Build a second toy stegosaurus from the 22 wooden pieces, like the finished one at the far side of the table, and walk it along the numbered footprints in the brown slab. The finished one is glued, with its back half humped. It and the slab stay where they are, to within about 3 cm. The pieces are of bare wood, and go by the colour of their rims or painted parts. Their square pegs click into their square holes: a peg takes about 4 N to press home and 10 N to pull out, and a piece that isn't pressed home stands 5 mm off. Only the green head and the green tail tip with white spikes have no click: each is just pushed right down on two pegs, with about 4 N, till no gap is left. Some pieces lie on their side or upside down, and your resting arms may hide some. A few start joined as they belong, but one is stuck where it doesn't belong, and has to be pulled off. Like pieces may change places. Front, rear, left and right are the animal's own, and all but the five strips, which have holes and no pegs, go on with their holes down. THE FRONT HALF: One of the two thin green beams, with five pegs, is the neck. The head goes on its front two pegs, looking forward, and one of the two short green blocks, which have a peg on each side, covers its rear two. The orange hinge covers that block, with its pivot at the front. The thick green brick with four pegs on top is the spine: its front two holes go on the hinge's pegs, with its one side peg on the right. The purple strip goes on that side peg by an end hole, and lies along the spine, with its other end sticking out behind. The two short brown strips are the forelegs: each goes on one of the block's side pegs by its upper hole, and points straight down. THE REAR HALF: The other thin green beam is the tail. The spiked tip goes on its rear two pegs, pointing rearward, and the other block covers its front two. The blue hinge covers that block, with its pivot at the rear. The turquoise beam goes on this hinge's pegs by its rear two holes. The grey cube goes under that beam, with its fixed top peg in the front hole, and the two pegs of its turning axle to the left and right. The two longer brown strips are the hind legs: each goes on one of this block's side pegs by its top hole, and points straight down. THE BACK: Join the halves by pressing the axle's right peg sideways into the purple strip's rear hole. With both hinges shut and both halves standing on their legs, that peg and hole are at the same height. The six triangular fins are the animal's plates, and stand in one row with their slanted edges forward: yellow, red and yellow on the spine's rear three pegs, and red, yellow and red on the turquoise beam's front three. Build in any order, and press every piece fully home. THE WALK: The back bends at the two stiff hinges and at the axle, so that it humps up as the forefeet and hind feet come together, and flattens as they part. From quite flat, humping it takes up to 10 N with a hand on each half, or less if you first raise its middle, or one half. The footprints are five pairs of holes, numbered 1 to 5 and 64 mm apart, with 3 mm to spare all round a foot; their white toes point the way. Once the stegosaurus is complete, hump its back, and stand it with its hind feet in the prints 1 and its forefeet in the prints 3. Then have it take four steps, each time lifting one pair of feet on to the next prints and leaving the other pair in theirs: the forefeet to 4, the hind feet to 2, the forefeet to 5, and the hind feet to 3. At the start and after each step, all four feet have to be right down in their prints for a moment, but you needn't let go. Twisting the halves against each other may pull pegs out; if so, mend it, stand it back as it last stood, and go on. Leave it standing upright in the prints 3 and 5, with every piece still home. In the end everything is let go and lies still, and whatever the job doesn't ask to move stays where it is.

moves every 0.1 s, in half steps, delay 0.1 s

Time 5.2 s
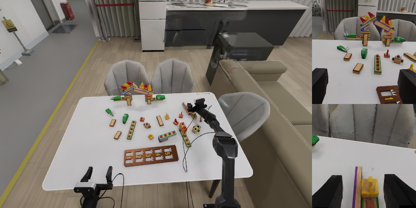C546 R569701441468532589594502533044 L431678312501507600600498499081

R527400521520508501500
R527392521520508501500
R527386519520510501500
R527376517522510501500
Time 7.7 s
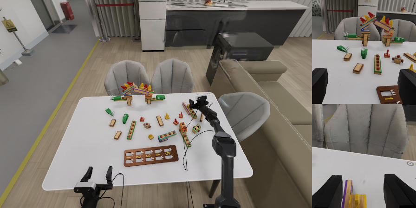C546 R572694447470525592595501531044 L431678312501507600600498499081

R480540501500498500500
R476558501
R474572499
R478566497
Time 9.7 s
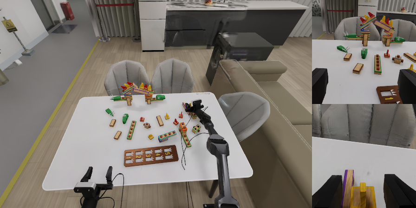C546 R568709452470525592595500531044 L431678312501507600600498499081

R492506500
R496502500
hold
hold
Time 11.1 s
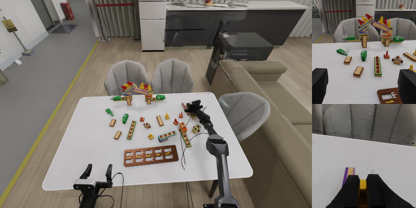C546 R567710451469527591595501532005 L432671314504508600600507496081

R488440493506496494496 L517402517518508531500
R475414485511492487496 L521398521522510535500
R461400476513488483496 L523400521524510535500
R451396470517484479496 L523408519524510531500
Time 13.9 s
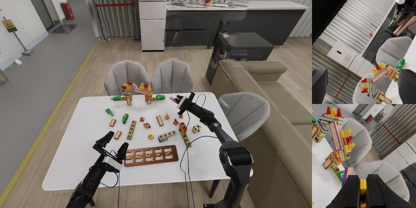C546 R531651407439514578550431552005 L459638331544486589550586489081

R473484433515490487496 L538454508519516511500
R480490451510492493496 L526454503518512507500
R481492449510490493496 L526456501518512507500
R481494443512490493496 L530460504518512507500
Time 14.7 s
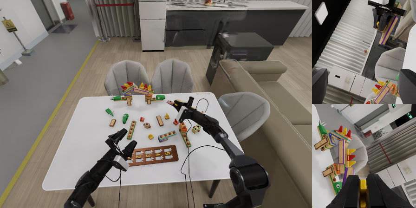C546 R525641386431509572532415541005 L471638333562487578531594491081

R481508431512490491496 L536462502520516507500
R484510453508492494496 L524462501516512503500
R486514451508492494496 L524464499516512501500
R487518445510492493496 L528464499516514503500
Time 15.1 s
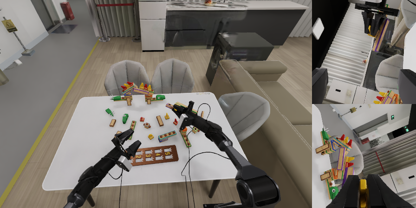C546 R523638374428506569524409533005 L477639333570489570523597493081

R485520433514492491496 L534466500518516505500
R488520455508494494496 L524464501516510501500
R490522455508494494496 L524466499516510499500
R491528449508492492496 L528468499516512499500
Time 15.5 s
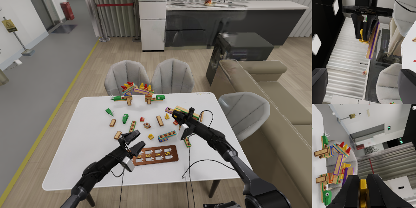C546 R521636362425503566516404523005 L483641333578491562515599497081

R489530435512490491496 L534470498518516501500
R490530457506494494496 L522464499516510499500
R492534460506494494496 L522466499516512497500
R494538454508494494496 L528468497516514497500
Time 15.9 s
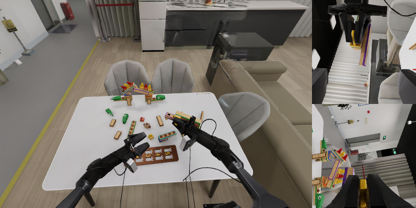C546 R520635350422500562509401512005 L489643332585492553508600501081

R493542440512492493496 L536472496518518499500
R492538466506494494496 L522466499516510497500
R494540466506494494496 L524466499516510495500
R496544460506494494496 L530470498518512495500
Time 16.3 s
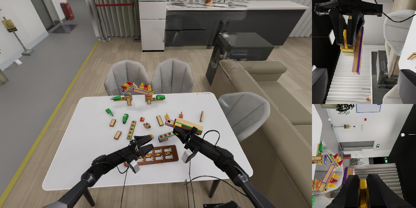C546 R520636338419497558503400500005 L495647330591494542504600506081

R497550450510494493496 L538472498518514495500
R497552450510494493496 L542472498520514495500
R498552458508494494496 L540470498518514493500
R497550472504496496496 L536468500518510491500
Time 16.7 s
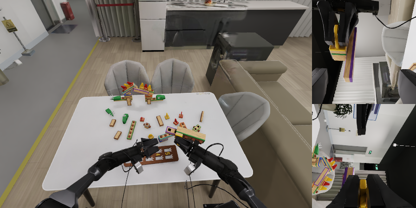C546 R521639325416494554498401485005 L503651328596496529501599512081

R497550484500496498496 L532464502514506491500
R496548492496498498496 L528458505513502489500
R496546500494498500496 L524454507511500487500
R496542504492500500496 L518450509511498485500
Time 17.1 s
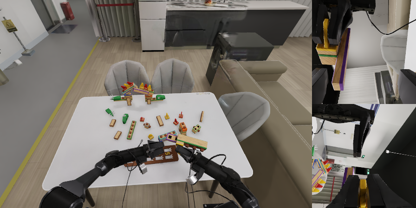C546 R521641318414491551496403476005 L509654327598497522499599516081

R495538514488500501496 L509446510509496484500
R495538518486500501496 L507442510509496484500
R497542520486500501496 L507440510507494482500
R497544518486502499496 L509440510507494482500
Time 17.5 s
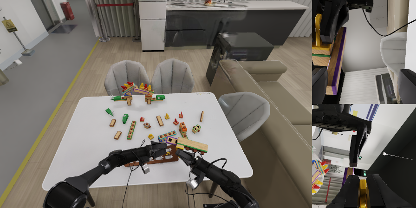C546 R521643316414490550495404474005 L512656327598498520499598517081

R497544518488502499496 L511440511507494482500
R495542518486500501496 L509440512507494482500
R495540522484500501496 L503438514505492484500
R493536522484498501496 L497436516505490484500
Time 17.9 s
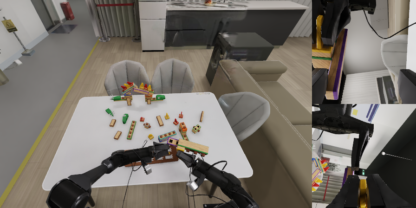C546 R522644315415490551494404471005 L514657326598497518499598518081

R491532522484498501496 L493434516505490484500
R491532520484498501496 L493436518505490484500
R491532520482498501496 L493436518505490484500
R493532520484498501496 L493442516503490484500
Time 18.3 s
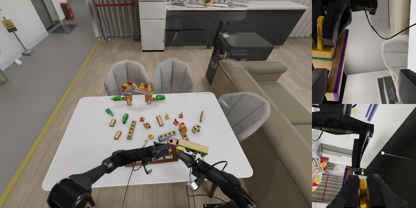C546 R522644315415488551496404471005 L515654327598495518501598520081

R493532518486498499496 L491456514501492488500
R495520516490500499496 L496482506500496496500
R499508512494502500496
R502500508 L500506502
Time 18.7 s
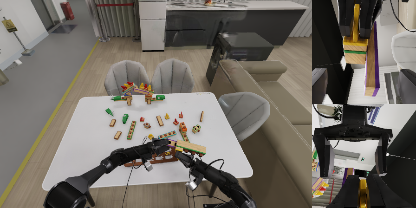C546 R521648316414492550496403477005 L514648328597489522506598520081

R502498504 L500506500
R502498504 L500504500
R502498504
hold
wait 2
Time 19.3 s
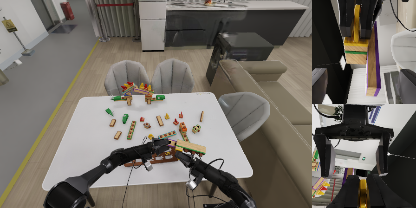C546 R521648317414492550496403478005 L514648329597490522506598520081

hold
hold
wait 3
L502496496502498500500
L504490492504496502500
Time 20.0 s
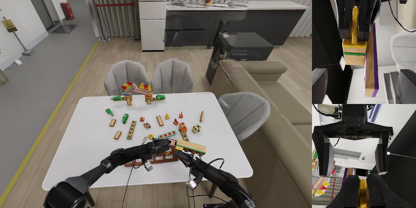C546 R521648317414492550496403478005 L514648328597490522505598520081

L514490497
L522490499
L530490506
L532492508
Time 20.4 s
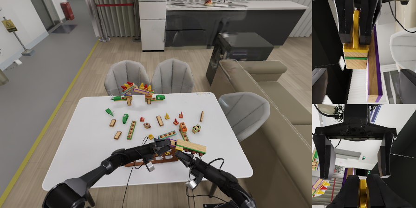C546 R521648317414492550496403478005 L517647328597491523504597522081

L526498509
L524500509
L522498507
L522496505
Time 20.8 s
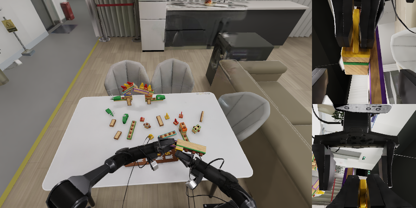C546 R521648317414492550496403478005 L521647329597491523503597522081

L518496505
L518494505
L518494505
L516494503
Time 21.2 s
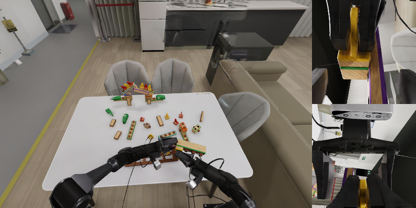C546 R521648317414492550496403478005 L523647330597492523503598522081

L510496501
L506496500
L504496498
L504494498
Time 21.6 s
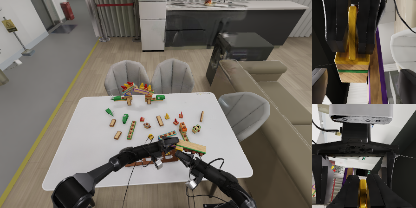C546 R521648317414492550496403478005 L524647330597492524503598522081

L504494498
L502494498
hold
hold
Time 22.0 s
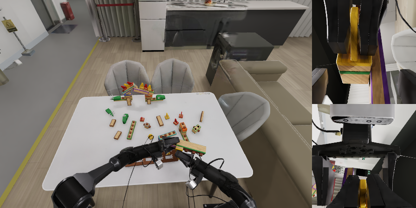C546 R521648317414492550496403478005 L525647330597491524504597522081

hold
L500498500500500500460
R500498500 L500500500500500500460
L498498498500500500460
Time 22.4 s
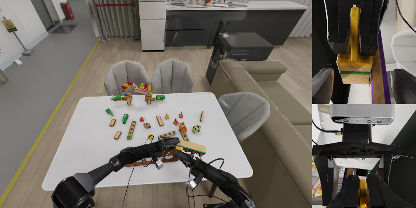C546 R521648317414492550496403478005 L525646330597491524504597522048

R500500500 L498498498500500498460
R489496479504490502496 L491502524496492500460
R480494459506482502496 L481506549492482502460
R473492441510474503496 L474510569488474503460
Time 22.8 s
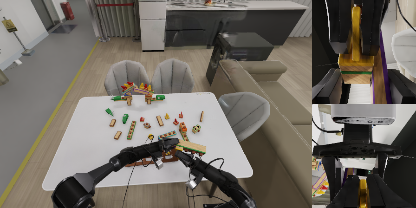C546 R521648317414493550495403478005 L525646330597491524503597522047

R470492428512468503496 L470512581486470503490
R468492424512466505496 L468514584486468505490
R464490412514460505496 L461514594484464505490
R463490404516458505496 L459514602484462505490
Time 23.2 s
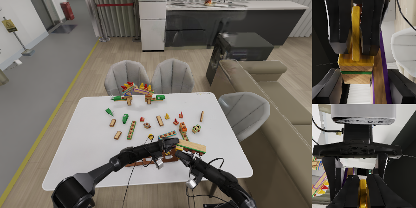C546 R520648315412492547497403478005 L524646333596492528502598521047

R468488410514462505496 L459520594484466505490
R489500449506482502496 L480504547492486500490
R496508470502492500496 L491488524496494496490
R497512478 L493482514498498494490
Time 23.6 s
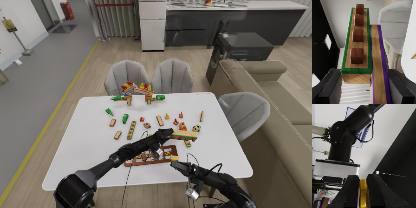C546 R515645304406487530504405470005 L519651346590499544494599513047

R499512482 L495482512
R501512488 L497484514
R502512500496506500496 L502482506502502496490
R506514508494510500496 L504480496504506496490
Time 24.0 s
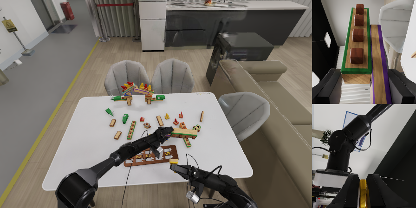C546 R514645302405487529504405469005 L519651349589499545495599512047

R507514510494512500496 L504480490504506496490
R506514506496508500496 L504482490504506496490
R504512502 L502482492504506496490
R504510498 L500482494504504496490
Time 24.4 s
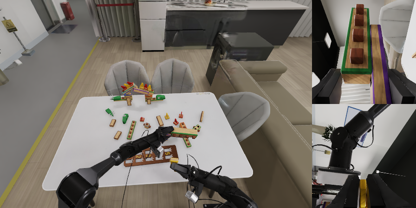C546 R515646303406487533503405470005 L520651349590499544495599513047

R502512498 L500482492504504496490
R502512496 L500482492504504496490
R502508498 L498482494502504496490
R502504498 L500484494502504496490
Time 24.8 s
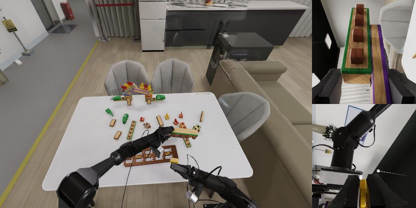C546 R515647303407488533502404471005 L520650348590499543495599513047

L498488496
L498490498
L498494500
L498496500
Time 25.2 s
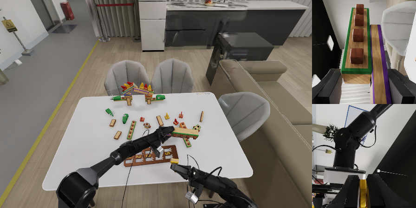C546 R515647303407488533502404471005 L520649348591497542497599514047

hold
hold
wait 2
R499476488496498498496 L475502521496498500490
R499454474494496494496 L452502538494498500490
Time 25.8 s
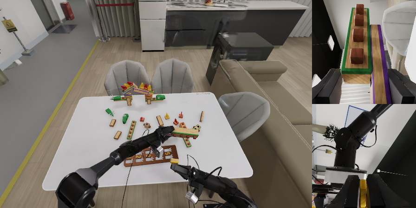C546 R515647303407488534502404472005 L519648348591497542497599514047

R497458478496496494496 L458502534494498498490
R508450492494506500496 L458516534488496499490
R517442511494514504496 L454534536482492501490
R527428521492522506496 L444548543476490501490
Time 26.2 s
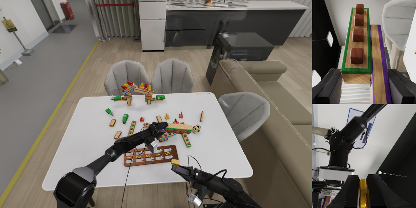C546 R516638300407489534502403474005 L511648354590498545498599510047

R521446519494518504496 L456544536480490501490
R523454529492520506496 L454554532476490501490
R528456537490524507496 L448562531472488501490
R534450546490528509496 L440568531468486500490
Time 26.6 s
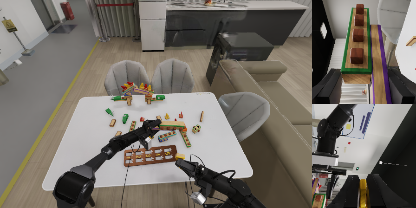C546 R519630302410486542505402478005 L502652360587502550498600500047

R537454554487532511496 L432574533464484498490
R539460558485534511496 L430574529462482496490
R539466556485532511496 L439570523466484496490
R541470558481532511496 L437570519466484496490
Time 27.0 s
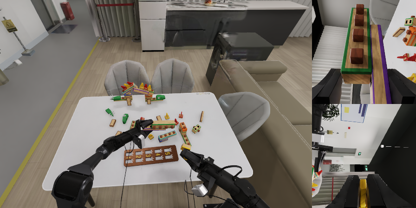C546 R525623309419484556509402485005 L491660364582509557500599484047

R541474560481532511496 L433572515464482494490
R539478556484530509496 L441566511466484494490
R541486558484532507496 L440568507466482492490
R543492564480534507496 L436570503464482492490
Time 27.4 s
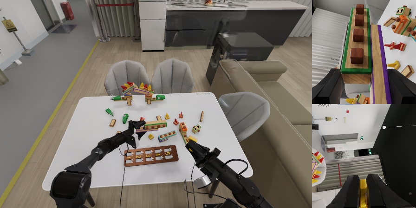C546 R530619315428483567517402493005 L481667367577515562506595470047

R535498558482530503496 L446564501468484492490
R537500558480530503496 L444566497466484490490
R541502558476530505496 L438568495464482490490
R536500548482524503496 L448562493468484490490
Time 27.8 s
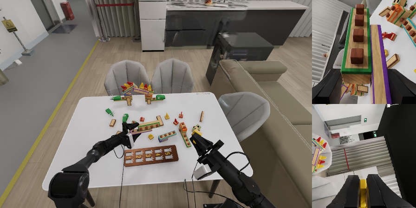C546 R536619323440488579523403504005 L471674367571521567514589457047

R538504548480526501496 L447564487469482488490
R542504550478526503496 L441568485465480486490
R532502542484522499496 L453558486470484490490
R534504540484522501496 L451558481471484488490
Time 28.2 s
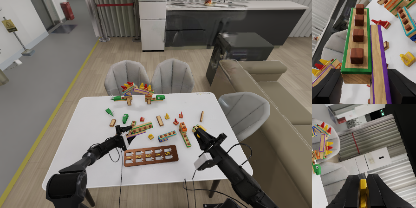C546 R542621329451498587532406516005 L461681366565527571525580446047

R538504540484524503496 L445564475467482486490
R546504544480526507496 L437570469463476482490
R548504542478528509496 L436570465461474478490
R546506538477528511496 L440568461461476478490
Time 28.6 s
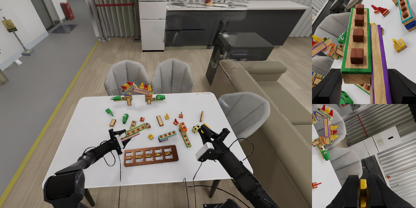C546 R549624335464509593542413525005 L451688362558533574539568438047

R546506536477528511496 L444566457461476476490
R546504534477528513496 L450564453463476476490
R546504532479528513496 L454564450463476474490
R547506528479528515496 L459562448465476474490
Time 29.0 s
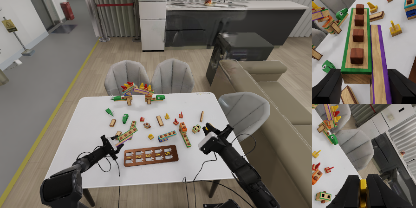C546 R555628339476524594555424533005 L440696357551540576558550436047

R549506526481528515496 L463560446465476472490
R547506524481528517496 L469560442467478470490
R545504522481526517496 L473560441467478470490
R545504520483526519496 L479560441469478470490
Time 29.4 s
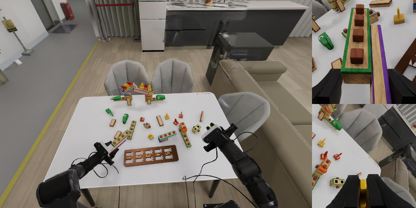C546 R562633342487537592570438535005 L432701350544544578574531441047

R543506518483526519496 L483564441470478468490
R541506514483528519496 L489566445471482471490
R541508512483528519496 L495564450475486473490
R542510508483528519496 L502566456479490475490
